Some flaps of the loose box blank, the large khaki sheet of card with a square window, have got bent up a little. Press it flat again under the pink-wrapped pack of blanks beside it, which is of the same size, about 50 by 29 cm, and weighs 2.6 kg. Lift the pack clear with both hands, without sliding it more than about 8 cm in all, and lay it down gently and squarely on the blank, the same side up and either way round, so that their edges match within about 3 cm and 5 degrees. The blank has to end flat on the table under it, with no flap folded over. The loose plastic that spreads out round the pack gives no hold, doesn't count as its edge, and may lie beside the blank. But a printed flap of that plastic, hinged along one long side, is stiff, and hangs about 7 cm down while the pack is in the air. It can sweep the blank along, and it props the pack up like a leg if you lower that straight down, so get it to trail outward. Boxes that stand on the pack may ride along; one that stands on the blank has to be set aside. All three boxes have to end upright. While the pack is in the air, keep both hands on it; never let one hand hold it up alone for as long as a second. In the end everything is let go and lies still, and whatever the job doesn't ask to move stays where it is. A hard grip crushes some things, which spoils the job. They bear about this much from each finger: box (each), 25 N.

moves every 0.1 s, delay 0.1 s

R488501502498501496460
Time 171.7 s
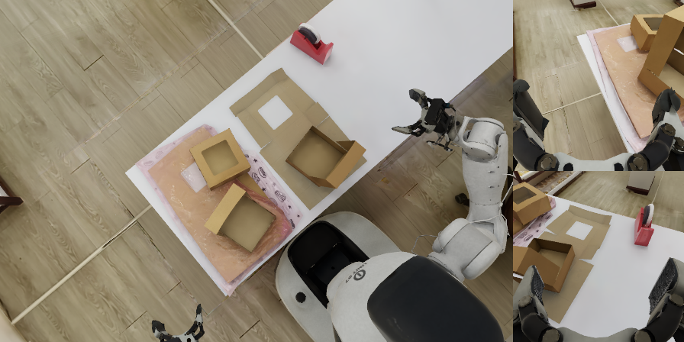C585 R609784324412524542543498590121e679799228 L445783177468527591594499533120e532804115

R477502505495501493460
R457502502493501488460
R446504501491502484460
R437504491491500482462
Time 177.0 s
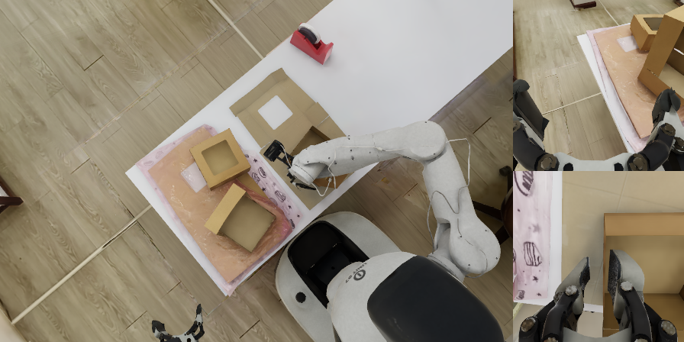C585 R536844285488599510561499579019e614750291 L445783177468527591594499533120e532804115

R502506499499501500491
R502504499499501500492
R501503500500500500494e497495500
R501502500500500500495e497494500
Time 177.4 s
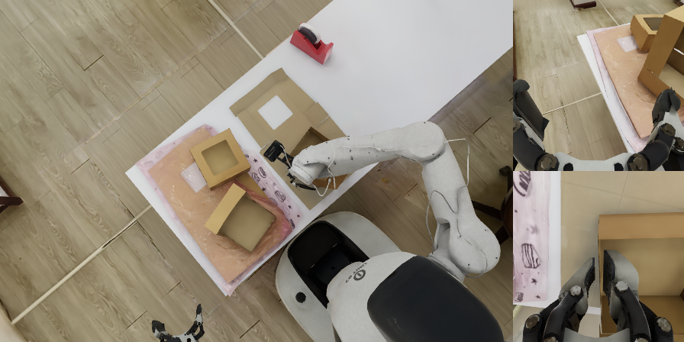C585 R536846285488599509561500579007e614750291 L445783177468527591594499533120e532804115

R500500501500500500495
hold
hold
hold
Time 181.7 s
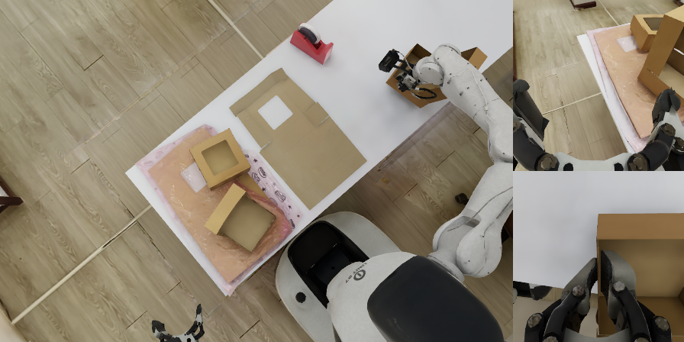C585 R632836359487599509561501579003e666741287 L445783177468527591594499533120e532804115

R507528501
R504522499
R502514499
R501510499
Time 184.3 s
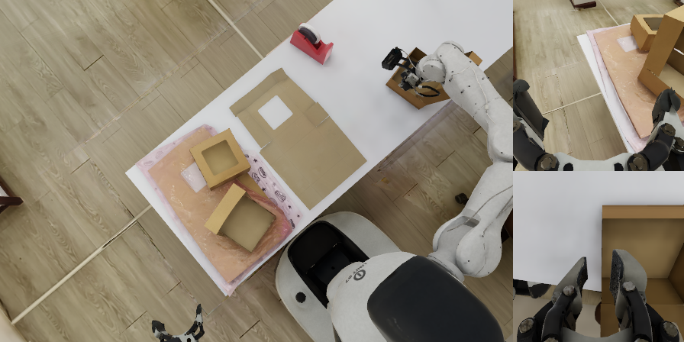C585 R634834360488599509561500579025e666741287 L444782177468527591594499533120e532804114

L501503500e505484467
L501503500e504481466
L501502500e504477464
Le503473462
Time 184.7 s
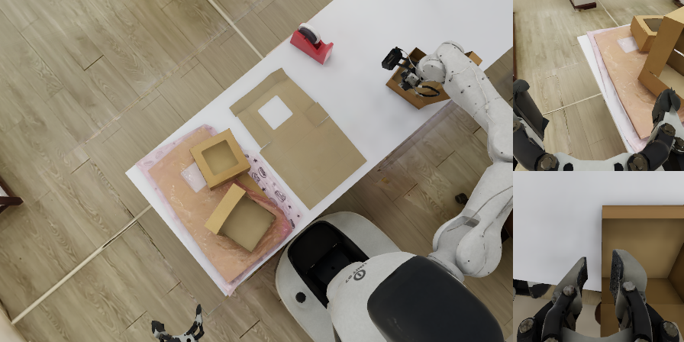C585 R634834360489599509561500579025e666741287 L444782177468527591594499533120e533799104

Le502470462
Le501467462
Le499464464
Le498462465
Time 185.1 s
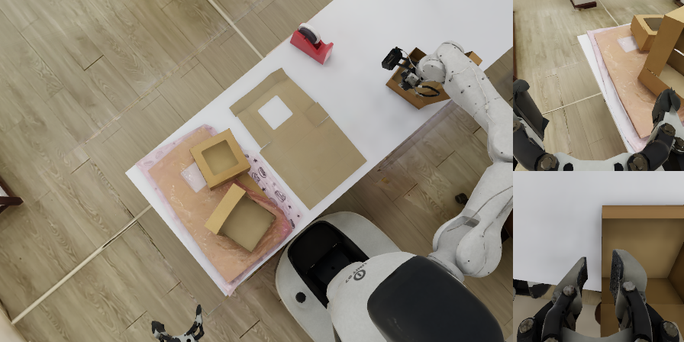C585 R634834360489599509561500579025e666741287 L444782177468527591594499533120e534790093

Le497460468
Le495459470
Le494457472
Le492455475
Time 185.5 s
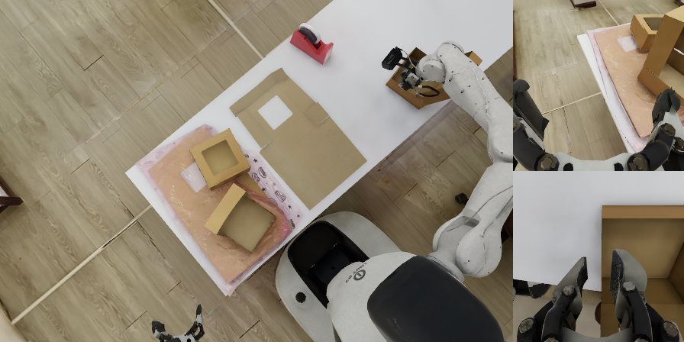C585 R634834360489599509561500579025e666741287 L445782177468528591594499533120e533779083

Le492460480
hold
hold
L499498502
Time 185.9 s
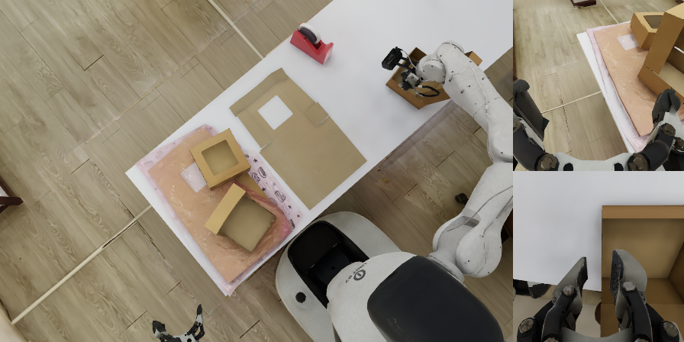C585 R634834360489599509561500579025e666741287 L445783177469528591594499533120e532770078

hold
hold
hold
hold
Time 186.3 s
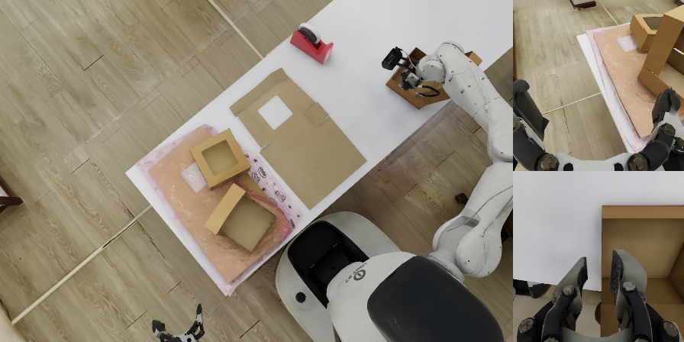C585 R634834360489599509561500579025e666741287 L445783177469528591594499533120e531768077

hold
hold
hold
hold
R490495493500503502474 L498504505501498497460
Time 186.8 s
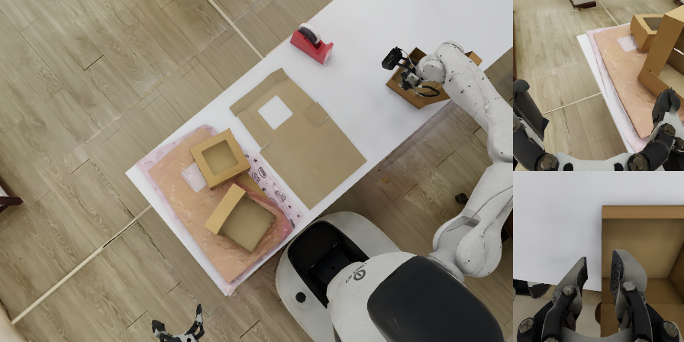C585 R634834360489599509561500579025e667741287 L445783177468527591594499533120e531767077

R479490486500505505474 L496508511501496494460
R460486476501507510486 L495516521502495490460
R448484470501510513500 L493519527503493488460
R438486464500510515500 L492523529503492486460
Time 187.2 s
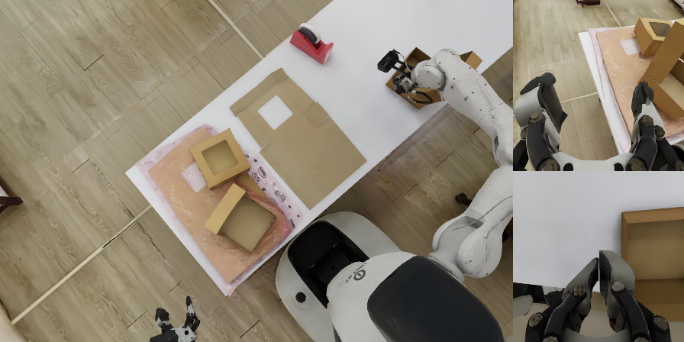C585 R623830353482598512569504572000e672741284 L441787182464529589591489541070e527768078

R436489464501510515500 L491524530503492485460
R436494462501510515500 L491526530502492485460
R436496461501510515500 L490526529502492486467
R437501460500510514500 L490525529503492487482
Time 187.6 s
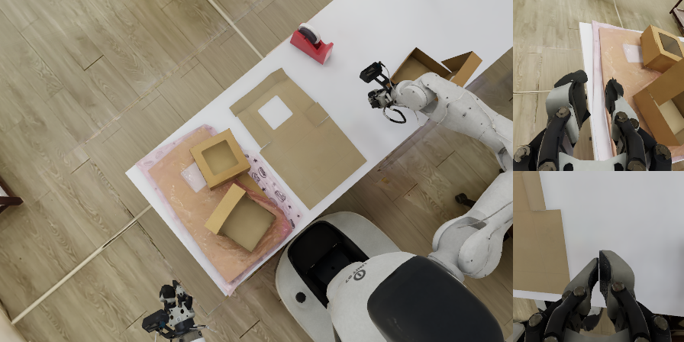C585 R597826340463591519578519559000e676742281 L437797193458534584580469552010e517769082

R438504460500511513500 L489526529503492486500
R438507460500510513500 L490526529503493486500
R438508459500509513500 L489526528503493487500
R439511459499510512500 L490526527503492488500
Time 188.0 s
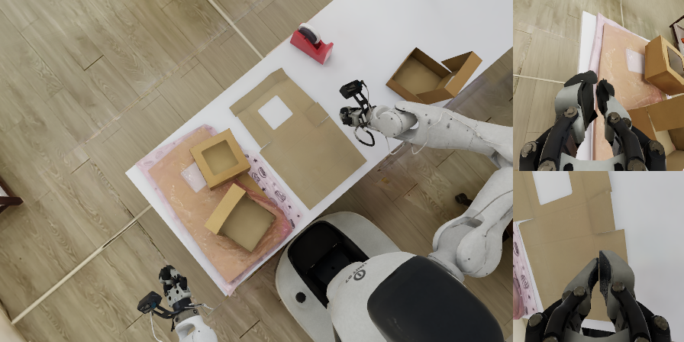C585 R571825327449581529582536545000e671743284 L432808204456540580565453559000e507772090

R438513458499510512500 L490526528503492488500
R438515458500510512500 L491527528504492487500
R439517457500510513500 L491527528504492487500
R439518456499510513500 L493528527503493488500
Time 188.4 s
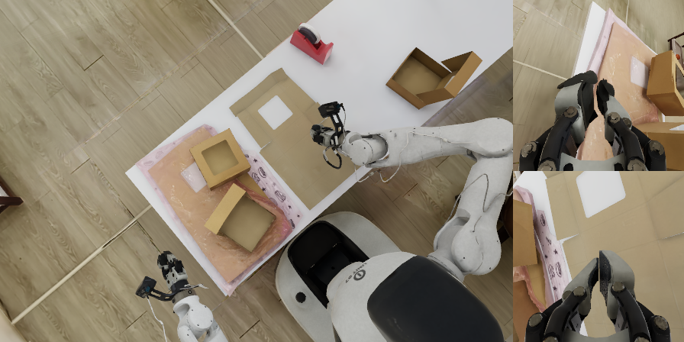C585 R546828313440569540580551531000e654748291 L427819213453545576547440565000e503781101

R440520457499510513500 L495529527503493488500
R439521458499510513500 L497531526503493489500
R441523458499511513500 L499531526503494489500
R447522461499510511500 L502529522502495491500
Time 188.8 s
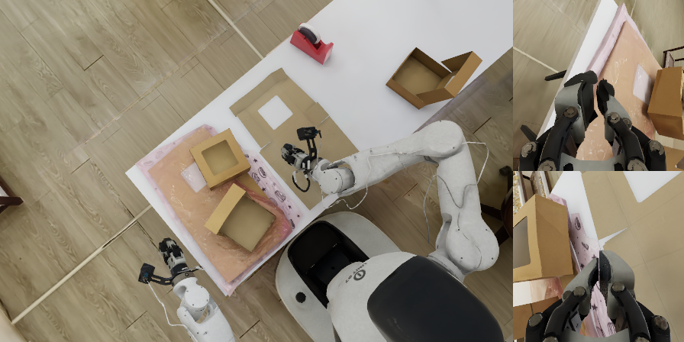C585 R521834299435555552572567519000e629762291 L424832223453550572530432567000e502790114

R453523464499509510500 L505526518502496492500
R465518474500507508500 L507521513501497494500
R475516479500505505500 L507515509501498496500
R488509490499503503500 L505506506
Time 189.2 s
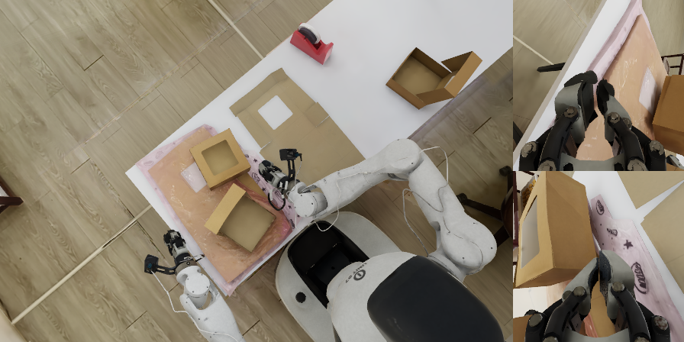C585 R503840287434546559564576512000e610776283 L426842228453554570519428567000e504795122

R496504495 L503502504
L502499503
L502499503
R500502499 L502499503
L502499503
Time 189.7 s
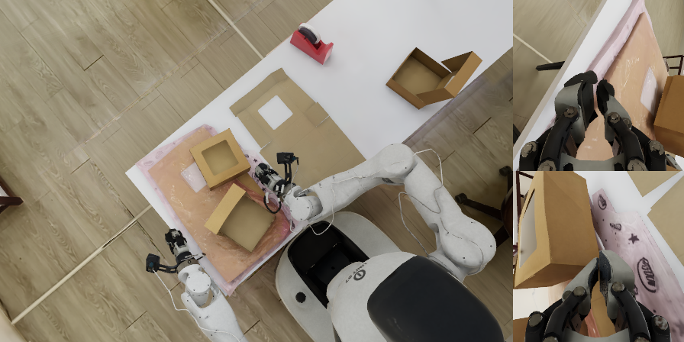C585 R501842286434545560563577510000e607778280 L426843229454554570518428567000e504796123

L502499503
L501499502
hold
hold
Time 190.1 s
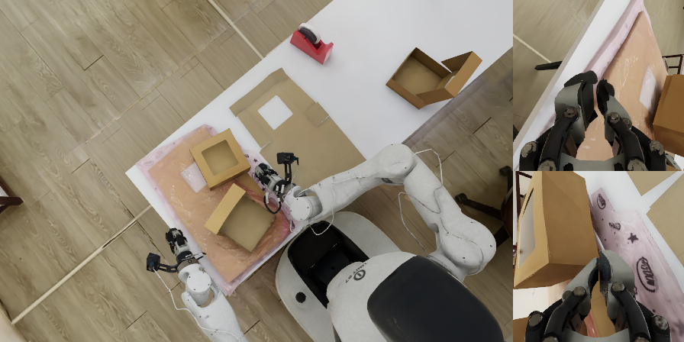C585 R501842285434546560563577510000e607778280 L427843229454554571518428567000e504795122

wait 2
Le490491494
Le480481489
L499501498e475475488
L500501498e474473491
L499502496e473469492
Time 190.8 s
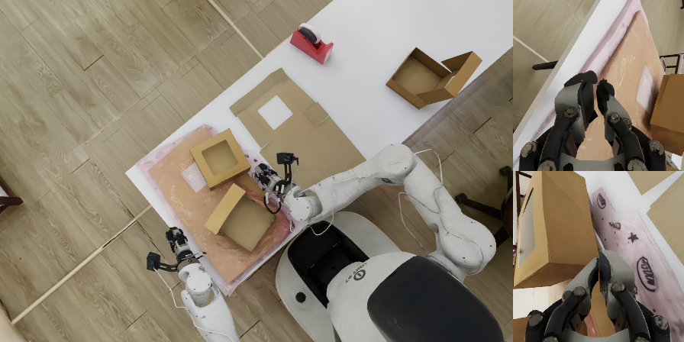C585 R501842285434546560563577510000e607778280 L427842231455553572518427566000e498790120

L497503495e471465494
L496504493e470462496
L495505489e471460499
L493505488498497500500e471457501
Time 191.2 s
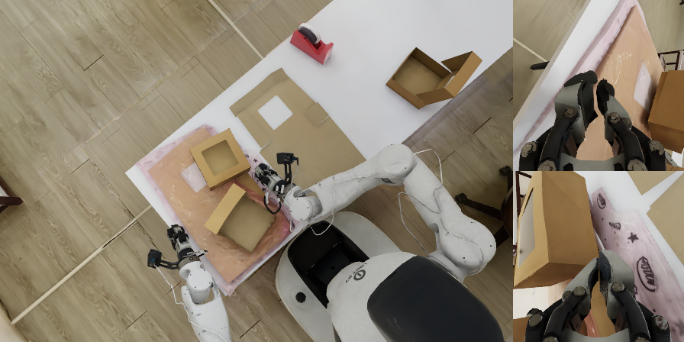C585 R501842285434546560563577510000e607778280 L428842233456553573520427565000e490781120

L494504488499497500500e469453506
L491504485499496500500e468447509
L488506480498495500500e467442513
L485506476498494499500e466436518
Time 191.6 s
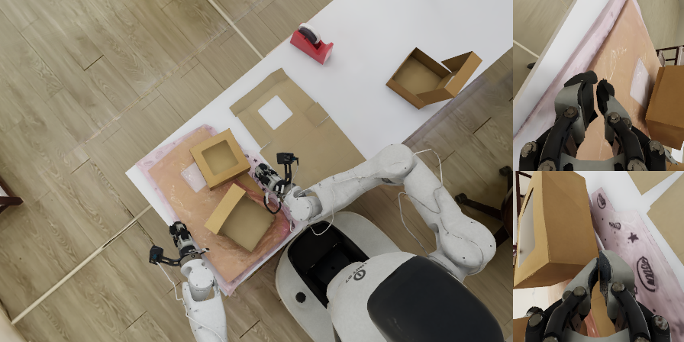C585 R501842285434546560563577510000e607778280 L431841236458552574523426564000e485774122

L482507472498492499500e466432521
L477507467497491500500e470437518
L473508462497490500500e474442514
L469508458496489500500e478447510
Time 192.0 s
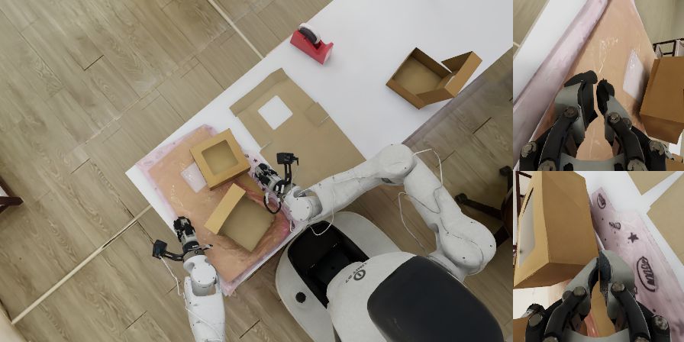C585 R501842285434546560563577510000e607778280 L435841240461551577525425562000e481769125

L466508455496488500500e481453506
L464508454496487501500e485458503
L463508453496487501500e488464500
L464508454496487501500
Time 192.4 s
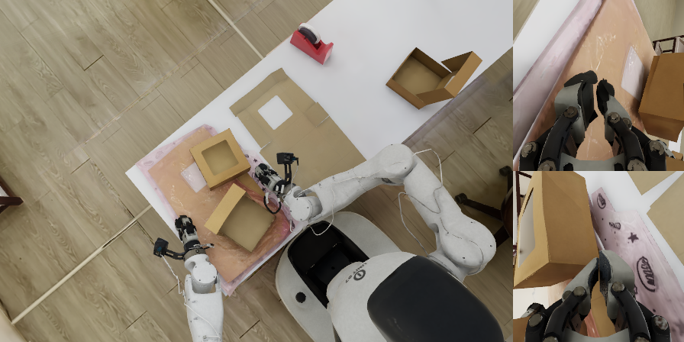C585 R501842285434546560563577510000e607778280 L436841241462551577525426562000e477764128

L465507455497487500500
L469508459497488499500e495480495
L474509463498489499500e495481497
L472507463498489500500
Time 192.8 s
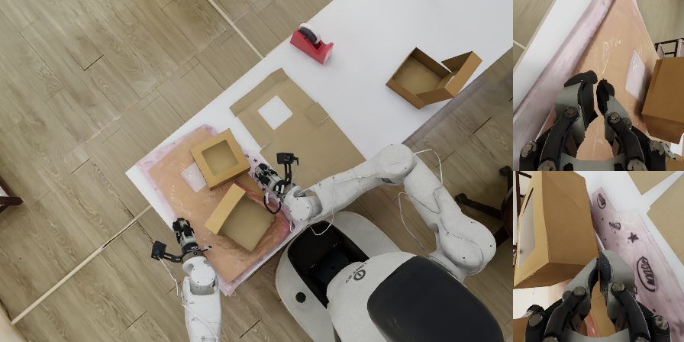C585 R501842285434546560563577510000e607778280 L434841239461552576525426563000e476760129

L471508462497488500500
L471508462497488499500
L482507474498492499500
L490505483499495499500
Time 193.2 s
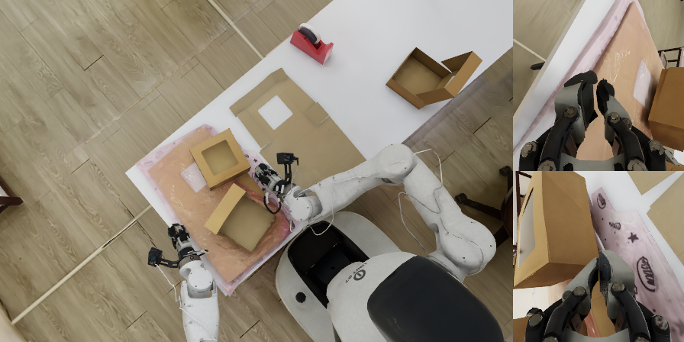C585 R501842285434546560563577510000e607778280 L429842233456553573521427565000e475758128

L495504489499497499500
L497502494
L499501497
L499501498
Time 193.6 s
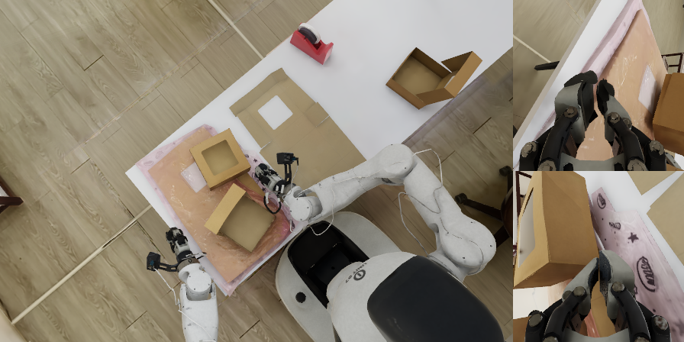C585 R501842285434546560563577510000e607778280 L427843230454554571519428567000e475757128

hold
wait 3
R498504499 L498505500
R496508498501500499500 L498511501500499500500
R492514498 L501517502
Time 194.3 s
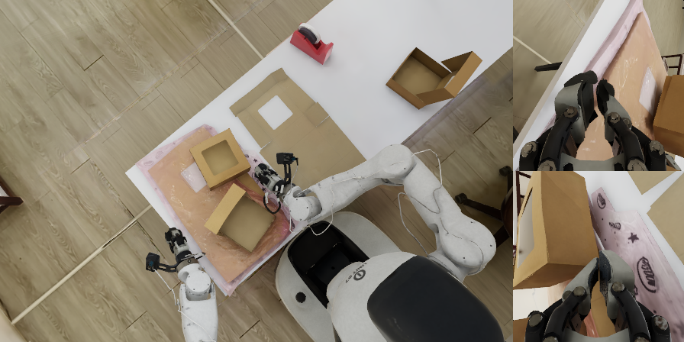C585 R501843285434545560563577510000e606779279 L426843230454553571518428566000e475757128

R490518500 L503520501
R489516502 L502517500
R488513503 L502515499
R489508502 L503510501
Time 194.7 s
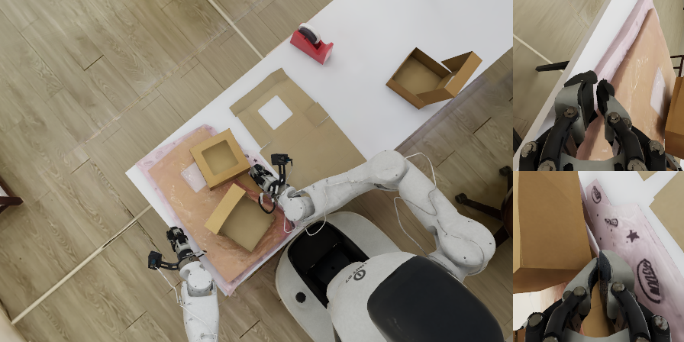C585 R496848286435546560563577510000e602781275 L426849230453553571518428567000e476760131

R491505500 L505507502
R492501497 L507503505
R492499494500499501500 L509502506501501499500
R493498492 L512501508
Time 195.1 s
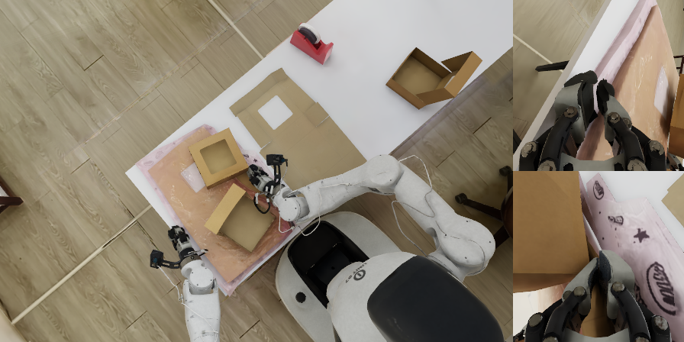C585 R493850286435545561563577511000e599782272 L427851231453553571518428566000e476762133

R492497488499497501500 L513500509501502498500
R491496485498497502500 L514500511501503498500
R489495482498496502500 L518500514502504498500
R487494480497495503500 L520499516502505497500
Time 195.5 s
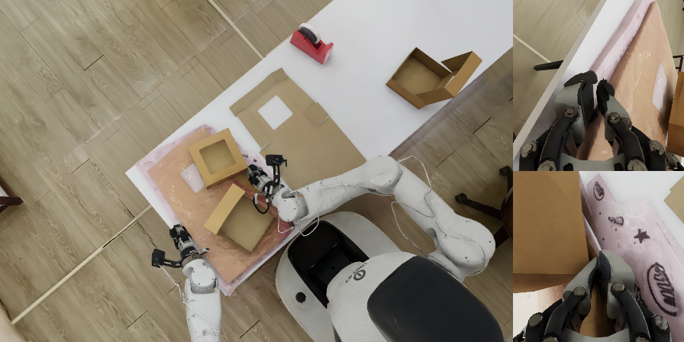C585 R492850286435545561563577511000e599782272 L428851232453553571518427566000e476762133

R486493478497495503500 L523498519502506497500
R487493478497495503500 L523499518502505497500
R487493479498495503500 L523499518503505497500
R487493479498495503500 L523499518503505497500
R487493479497495503500 L523499518503505497500
R487493479497495502500 L523499518502505497500
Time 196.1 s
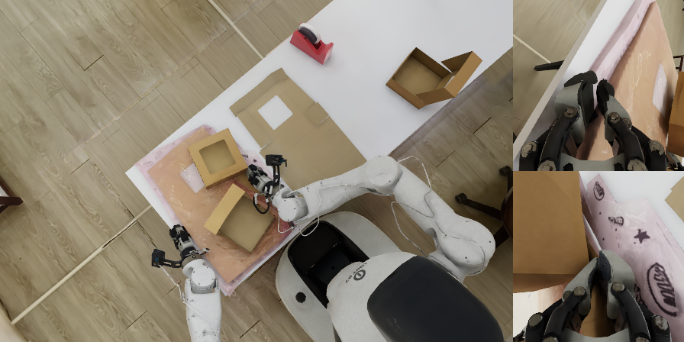C585 R492850285435545561563577511000e599782272 L428851232453553571518427566000e476762133

R487493479497495502500 L523499518502506497500
R487493479498495503500 L523499519502506497500
R487493479498496503500 L523499519503506497500
R487493479498496503500 L523499518503505497500
R487493479497495503500 L523499518503505497500
R487493479497495503500 L523499519502505497500
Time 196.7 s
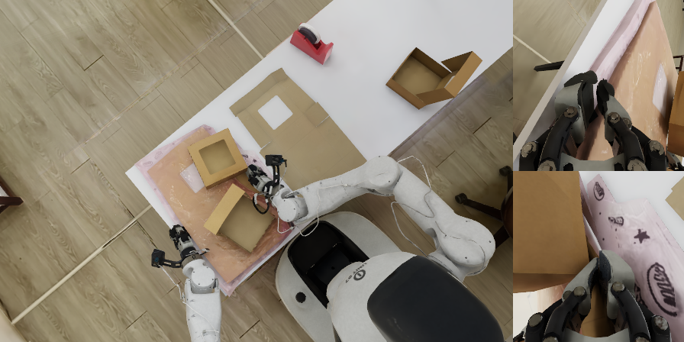C585 R492850285435545561563577511000e599782272 L428851232453553571518427566000e476762133

R488493479497495503500 L523499519502506497500
R494497488498497501500 L513501509501503498500
R500500497499499500500 L502503500500501499500
R503500498 L501503496
R507501499500500500500 L499503492499500499500
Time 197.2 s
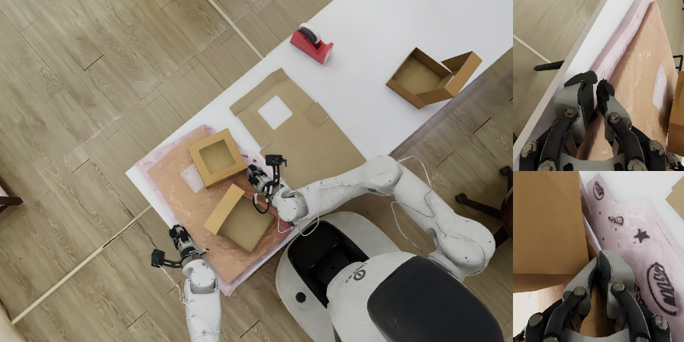C585 R492850285435545560563577511000e599782272 L428851232453553571518427566000e476762133

R506501499 L500502493
R504502499 L502502496
R498499494500499500500 L509501504500501500500
R493498490499498501500 L513500508501502499500
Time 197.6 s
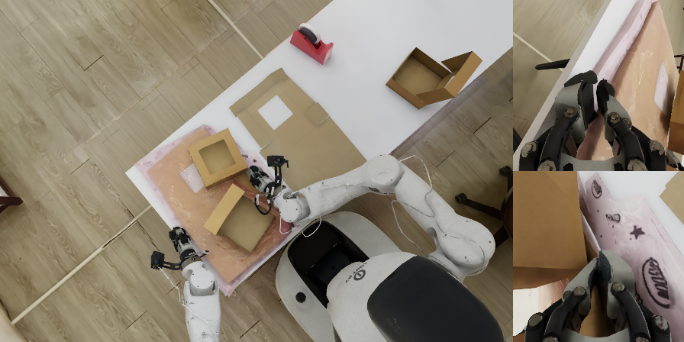C585 R493850284434545560563577510000e600783272 L428851230453553571518427566000e476761132

R491496488 L516500512501503498500
R490495485499497502500 L518499514502504498500
R488494482498496502500 L521499516502505497500
R487493479498495503500 L524499519503505497500
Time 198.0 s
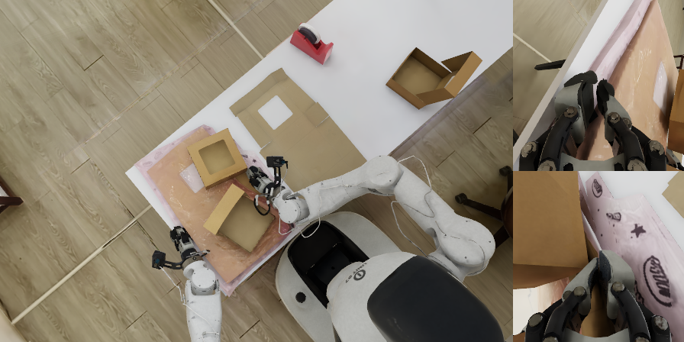C585 R493850284435545561563577511000e599783272 L429851231453553571518427566000e476761132

R487493480498495503500 L524499519503505497500
R487493480498495503500 L524499519503505497500
R488493480498495503500 L524499519502505497500
R488493480497496502500 L524499519502506497500
R488494480497496502500 L524499519503506497500
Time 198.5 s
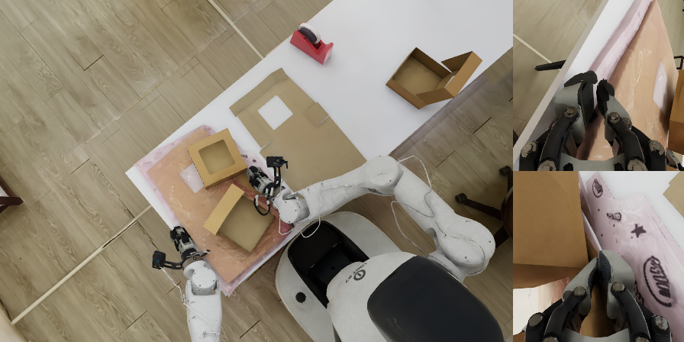C585 R493850284435545561563577511000e599783272 L429851231453553570518427566000e476761132

R488493480498495503500 L524499519503506497500
R488493480498495503500 L524499519503506496500
R488493480498495503500 L524499519502506496500
R488493480498496503500 L524499519502506497500
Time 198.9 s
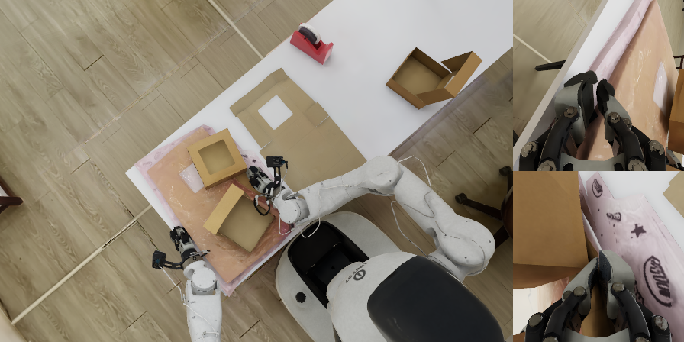C585 R493850284435545561563577511000e599783272 L429851231453553571518427566000e476761132

R488494480498496503500 L524499519503505497500
R488493480497495503500 L524499519503505497500
R488493480497495502500 L524499519503505497500
R488494480498495502500 L524499519503506496500
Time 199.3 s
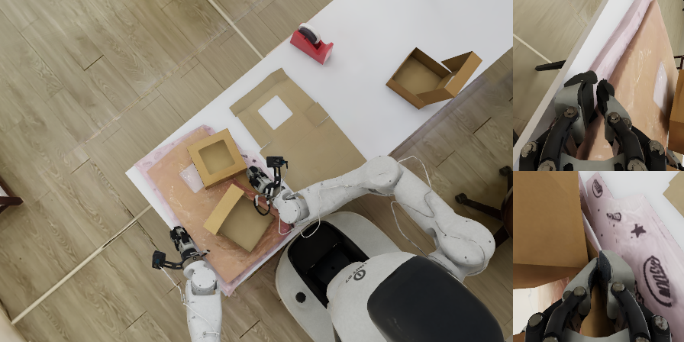C585 R493850284435545561563577511000e599783272 L428851231453553571518427566000e476761132

R488493480498496502500 L524499519503506496500
R488493480498496503500 L524499519502506497500
R488494480497496503500 L524499519502505497500
R488493480497495503500 L524499519502505497500
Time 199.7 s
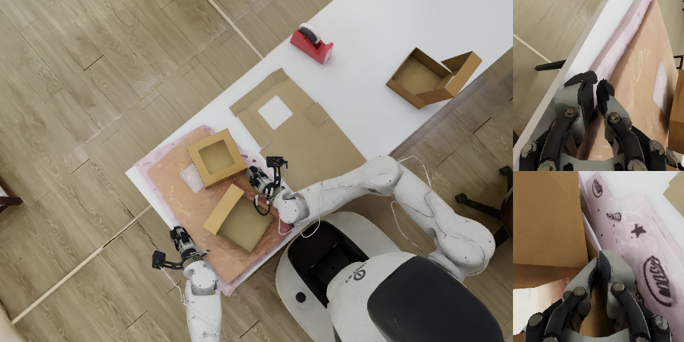C585 R493850284435545561563577511000e599783272 L428851231453553571518427566000e476761132

R488493480498495503500 L524499519503506496500
R488493480498495503500 L524499519503506496500
R488493480498495502500 L524499519503506496500
R488494480497496502500 L524499519503505497500
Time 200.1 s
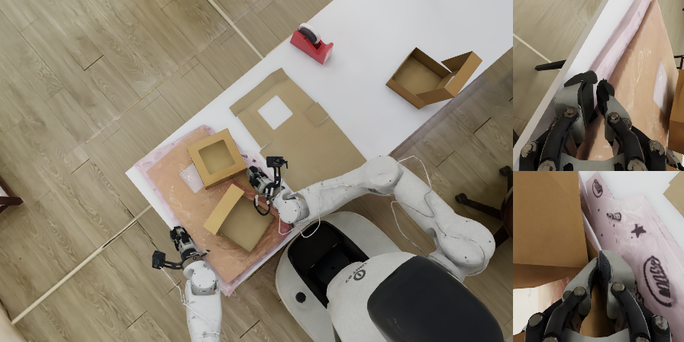C585 R493850284435545561563577511000e599783272 L428851231453553571518427566000e476761132

R488494480497496503500 L524499519503505497500
R488493480498495503500 L524499519502505497500
R488493480498495503500 L524499519502506497500
R488493480498495502500 L524499519503506496500
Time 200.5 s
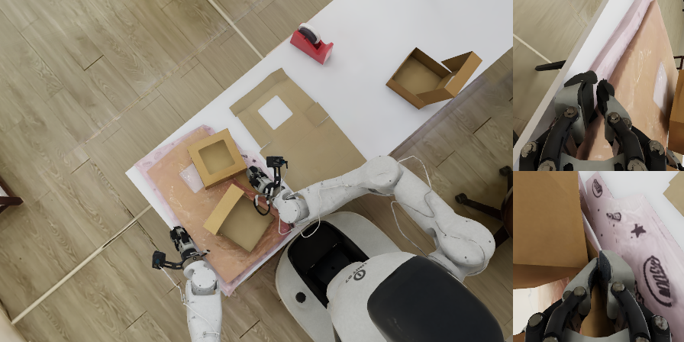C585 R493850284435545561563577511000e599783272 L428851231452553570518427566000e476761132

R488494480498496502500 L524499519503506496500
R488494480498496503500 L524499519503506497500
R488493480497495503500 L524499519503506497500
R488493480497495503500 L524499519502506497500
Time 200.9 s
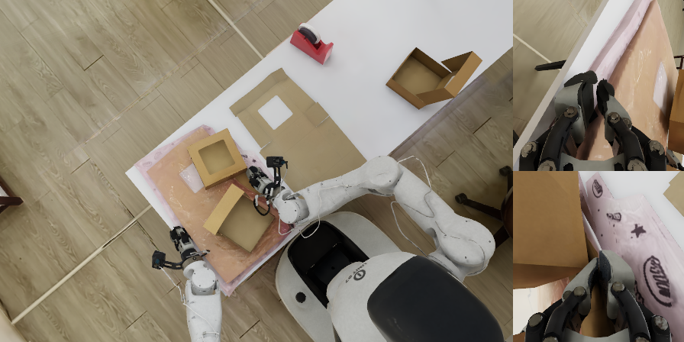C585 R493850284435545561563577511000e599783272 L428851231453553571518427566000e476761132

R488494480497495502500 L524499519502505497500
R488494480498496502500 L524499519503505496500
R488493480498496502500 L524499519503506496500
R488493480497496503500 L524499519503506497500
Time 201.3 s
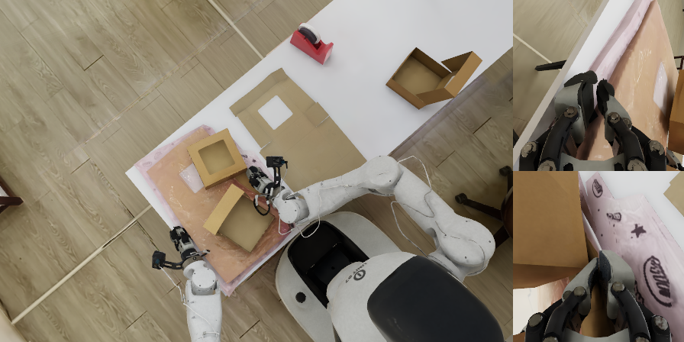C585 R493850284435545561563577511000e599783272 L428851231453553570518427566000e476761132

R488494480497495503500 L524499519502506497500
R488493480497495503500 L524499519502506497500
R486493478497495503500 L527498521503506496500
R484492475497495503500 L530498524503506496500
R483491475498495503500 L531496525503506496500
R482489475498495503500 L532495527504507496500
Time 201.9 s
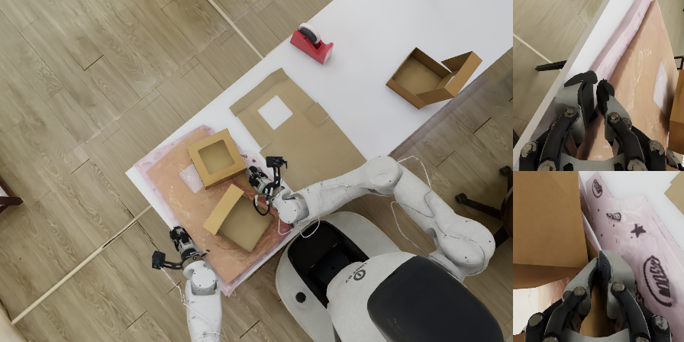C585 R492850284435545561563577511000e599783272 L428851230452553570518428567000e476761132

R482488475497495504500 L533493529504507496500
R481487475497494504500 L533492530505507496500
R480484474497494505500 L533490531505508496500
R479482474498494505500 L533488532506508496500
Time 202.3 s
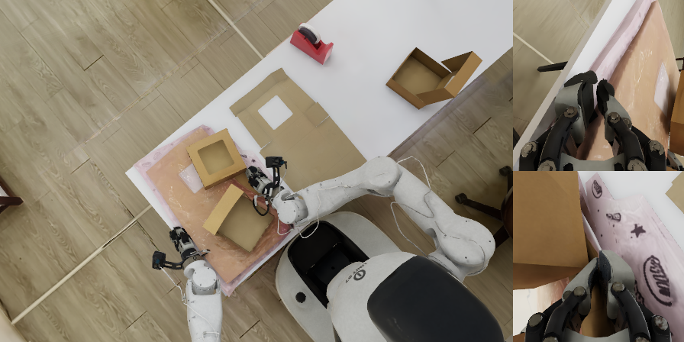C585 R492850284435545562564576511000e598783271 L428851230451553569517428568000e476761132

R478478474498494505500 L533483533506508496500
R478473474498494505500 L533478534506508497500
R477469474497494506500 L532475535506508497500
R477467474497494507500 L532474536507508496500
